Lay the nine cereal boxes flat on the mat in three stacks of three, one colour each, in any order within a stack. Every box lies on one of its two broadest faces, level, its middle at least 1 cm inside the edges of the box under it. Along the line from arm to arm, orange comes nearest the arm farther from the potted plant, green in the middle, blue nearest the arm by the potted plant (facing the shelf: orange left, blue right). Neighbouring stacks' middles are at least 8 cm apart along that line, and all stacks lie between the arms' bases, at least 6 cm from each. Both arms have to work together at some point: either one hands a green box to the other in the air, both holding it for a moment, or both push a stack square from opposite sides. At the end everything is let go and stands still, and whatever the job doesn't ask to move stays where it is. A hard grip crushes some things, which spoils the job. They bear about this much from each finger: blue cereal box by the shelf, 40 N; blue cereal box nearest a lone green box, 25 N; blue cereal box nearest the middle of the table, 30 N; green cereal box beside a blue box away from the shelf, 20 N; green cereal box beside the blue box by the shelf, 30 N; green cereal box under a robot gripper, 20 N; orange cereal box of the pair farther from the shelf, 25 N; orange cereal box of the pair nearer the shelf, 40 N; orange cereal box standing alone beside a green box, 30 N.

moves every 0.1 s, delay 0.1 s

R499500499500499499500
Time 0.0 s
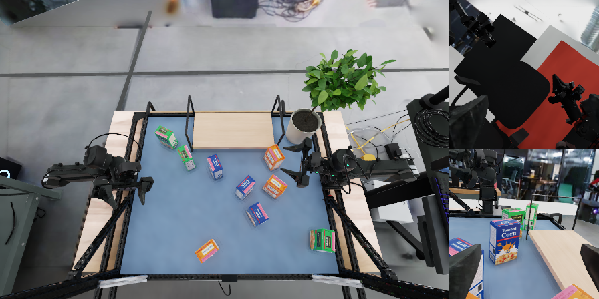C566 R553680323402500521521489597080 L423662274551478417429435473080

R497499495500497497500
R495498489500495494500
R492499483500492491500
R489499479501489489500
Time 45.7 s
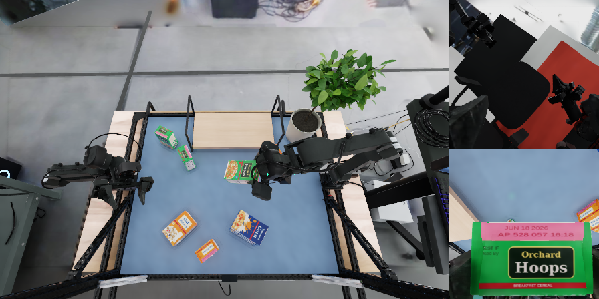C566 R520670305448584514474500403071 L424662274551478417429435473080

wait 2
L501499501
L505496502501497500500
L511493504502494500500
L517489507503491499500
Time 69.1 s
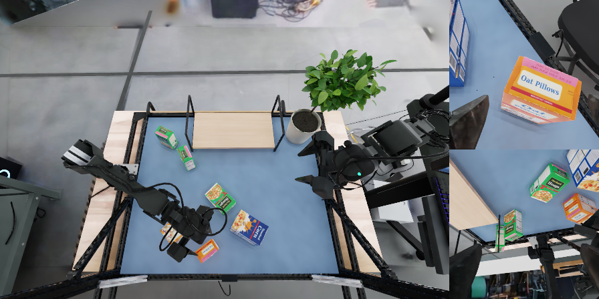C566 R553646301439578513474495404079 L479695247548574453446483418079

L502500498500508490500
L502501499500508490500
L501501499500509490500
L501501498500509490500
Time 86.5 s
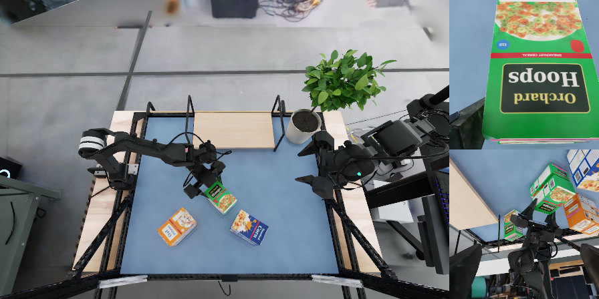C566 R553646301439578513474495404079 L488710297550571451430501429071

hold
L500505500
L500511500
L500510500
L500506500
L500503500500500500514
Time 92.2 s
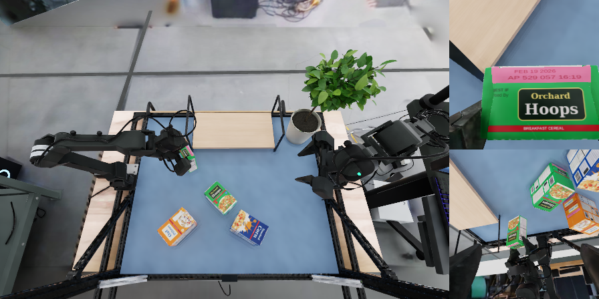C566 R553646301439578513474495404079 L460694330546586524555493417068

L525472469483488502500
L524472470483488502500
L524472469484488502500
L524472469484488502500
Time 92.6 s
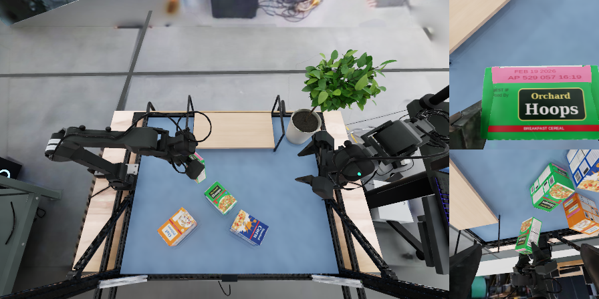C566 R553646301439578513474495404079 L470682318540591512569478431068

L515483482490492501500
L505495494496497501500
hold
hold
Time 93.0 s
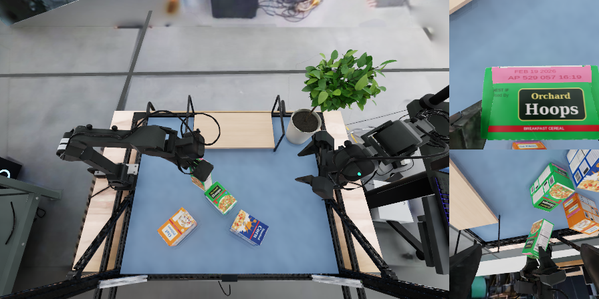C566 R553646301439578513474495404079 L475677312538592505576472441068

hold
hold
L504502496494495501500
L507504492488491502500
L508505489484488503500
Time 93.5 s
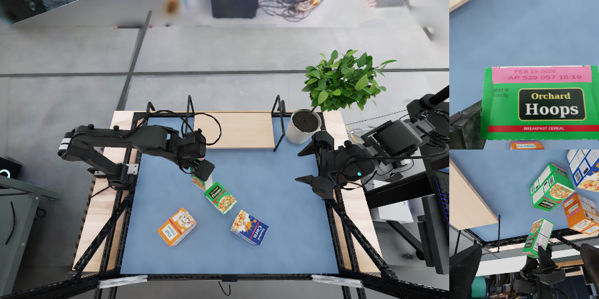C566 R553646301439578513474495404079 L476677311537593503578471445068

L508505489484488502500
L508505490484487502500
L509505489483488502500
L509505489483488502500
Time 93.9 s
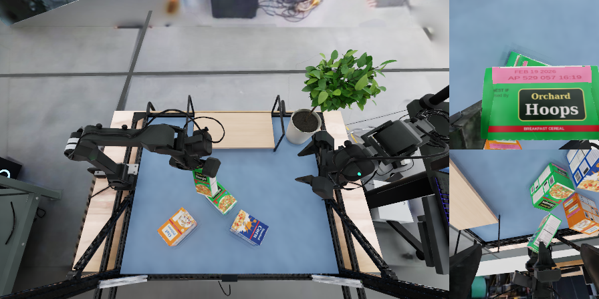C566 R553646301439578513474495404079 L480680307535593489587464467068

L509504489484488502500
L509505489484488503500
L508506489484488503500
L508506490484488502500
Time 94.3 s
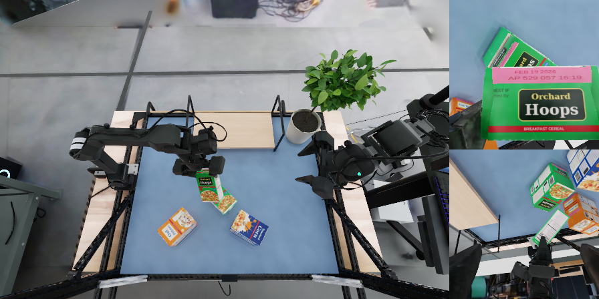C566 R553646301439578513474495404079 L483681303535590475592462492068

L508507490484488502500
L508509491484488503500
L507510492484488503500
L505511493484488503500
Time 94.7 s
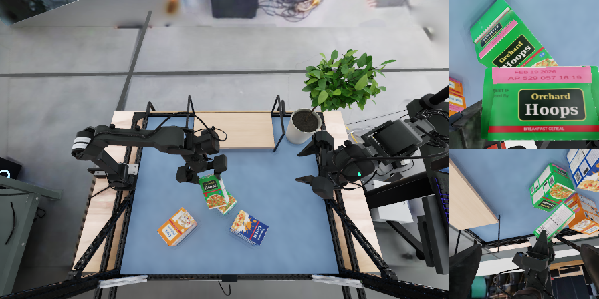C566 R553646301439578513474495404079 L486685299538584462592465516068

L504512494483488503500
L504512496483488502500
L503513497484488502500
L502512499484487502500
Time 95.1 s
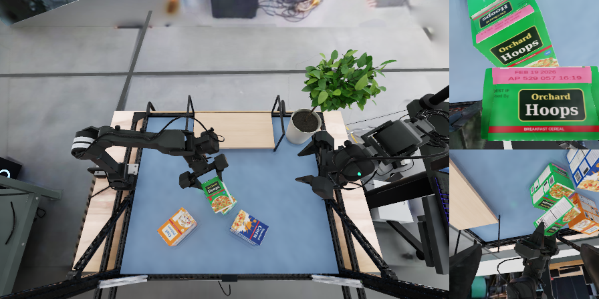C566 R553646301439578513474495404079 L488690297543576451589475539068

L501513499484487503500
L501513499484488502500
L500513499484488502500
L500513499484488502500
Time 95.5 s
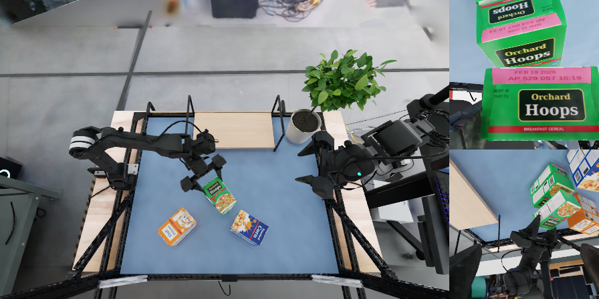C566 R553646301439578513474495404079 L488695297551566445580488559068

L500513500484488503500
L501513500490493502500
L501512500496498500500
L500509500
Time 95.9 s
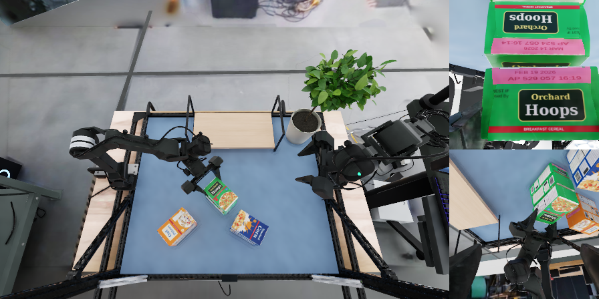C566 R553646301439578513474495404079 L489700297557558442571501570068

L500506500
L500504500500500501514
L500503501500499501512
L499478500500500500508
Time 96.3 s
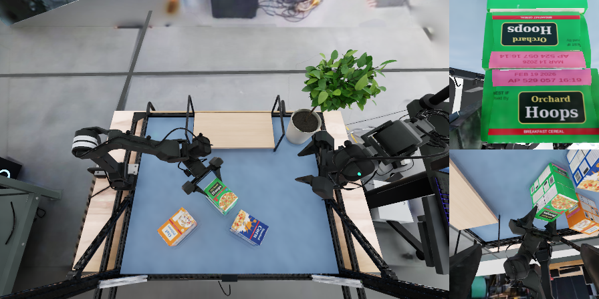C566 R553646301439578513474495404079 L489702297557558441572501570075

L498456500
L491448507
L484456514
L488475511
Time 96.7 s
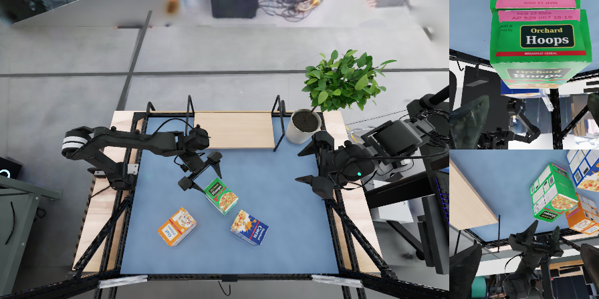C566 R553646301439578513474495404079 L487687299557558441572501570079

L496491504
hold
hold
hold
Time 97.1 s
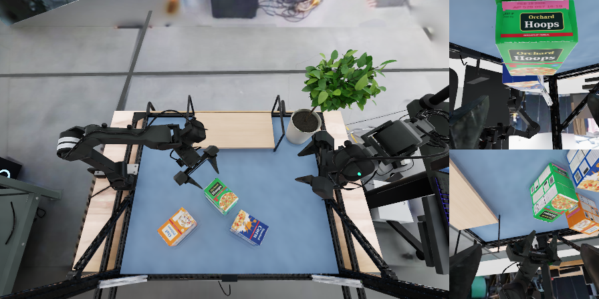C566 R553646301439578513474495404079 L485682301557558441572500570079

hold
hold
hold
hold
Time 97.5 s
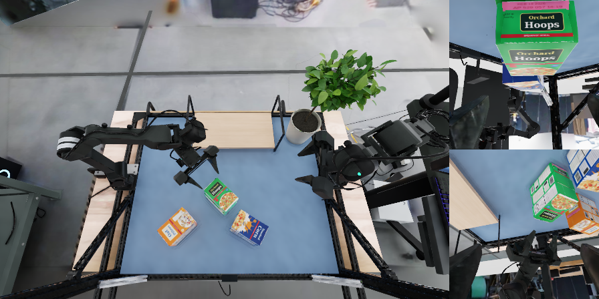C566 R553646301439578513474495404079 L485683301557558441572500570079

hold
hold
hold
hold
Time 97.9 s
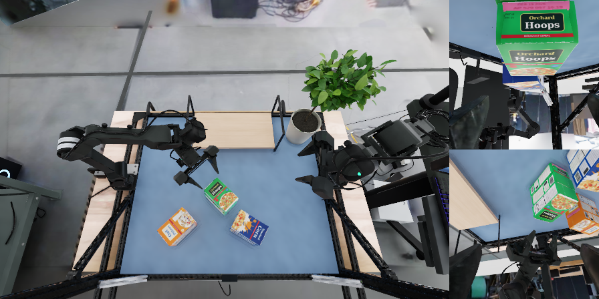C566 R553646301439578513474495404079 L485683301557558441572500570079

hold
hold
hold
hold
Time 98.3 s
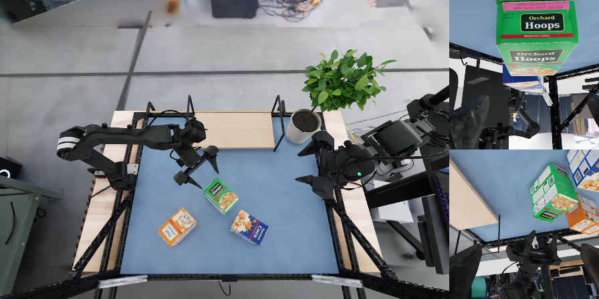C566 R553646301439578513474495404079 L485683301557558441572500570079

done
